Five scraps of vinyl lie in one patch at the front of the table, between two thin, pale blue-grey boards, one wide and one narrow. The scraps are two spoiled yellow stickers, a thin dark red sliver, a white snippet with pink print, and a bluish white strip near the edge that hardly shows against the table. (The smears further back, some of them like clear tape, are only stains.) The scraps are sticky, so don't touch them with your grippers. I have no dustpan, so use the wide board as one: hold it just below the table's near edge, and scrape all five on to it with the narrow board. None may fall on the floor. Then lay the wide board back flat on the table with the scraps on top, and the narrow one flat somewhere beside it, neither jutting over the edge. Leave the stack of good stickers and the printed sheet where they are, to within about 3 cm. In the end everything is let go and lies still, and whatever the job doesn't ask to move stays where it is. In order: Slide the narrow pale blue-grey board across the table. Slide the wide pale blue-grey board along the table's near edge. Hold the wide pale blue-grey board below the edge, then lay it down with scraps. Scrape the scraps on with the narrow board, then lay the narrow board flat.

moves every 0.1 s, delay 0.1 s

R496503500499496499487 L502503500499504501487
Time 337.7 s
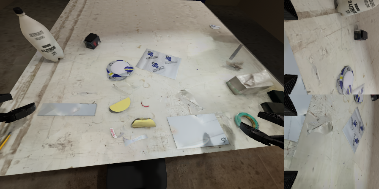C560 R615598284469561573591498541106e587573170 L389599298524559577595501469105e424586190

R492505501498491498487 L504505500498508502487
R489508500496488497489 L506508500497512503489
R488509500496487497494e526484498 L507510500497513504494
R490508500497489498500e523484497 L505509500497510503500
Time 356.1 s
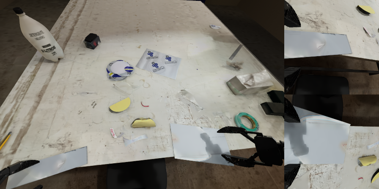C560 R590617259442580519497475597085e611549166 L411627233548574547525541412084e419546144

R505490494511501502500 L499498499509500501500
R507490492512502503500 L499498498510500501500
R506492495508502502500 L499499499507500500500
R506492495508502502500 L498499499507500500500e498503502
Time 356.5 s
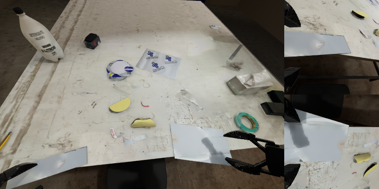C560 R591613256440574530499462593085e606549161 L411627232548568556524551417084e422548144

R505489494511501503500 L499498500510501501500e499505503
R507489492512502503500 L499499497510502501500
R506492495509502502500 L498499499507501500500
R506494495509502502489 L497500500508500500464
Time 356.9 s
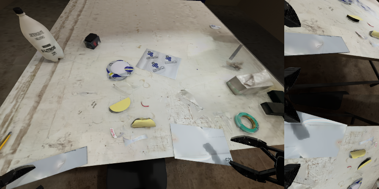C560 R593610252438568540502450587085e601550158 L411627231548561563522561424084e422551145

R507493493512501502489 L498500500510501501463
R509493492513501502491 L497501499511501502470
R510498493512501502500 L496500501510501502487e497510508
R510504495510501501500 L496499502509501501500e494505506
